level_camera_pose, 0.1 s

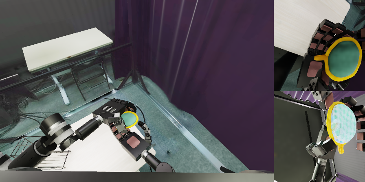R -32 671 363, 13 -14 98, -96 -26 9, 104, tips -33 86 167, 28 198 218, 29 224 192, 27 242 161. L -74 670 349, 94 32 -9, 14 -63 -76, 89, tips -37 -92 160, 24 -196 197, 1 -213 169, -3 -231 139. Base. Camera 997, -1 74 67, 100 1 0
R492668341513486598404474509104t500500500i500500500m500500500r500500500 L481668337594532491514437424089t500500500i500500500m500500500r500500500 B500500500

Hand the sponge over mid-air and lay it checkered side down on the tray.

R492668340513486598404474509111i516506505m514506504r514507504 L481668337594532491514437424088m501499500
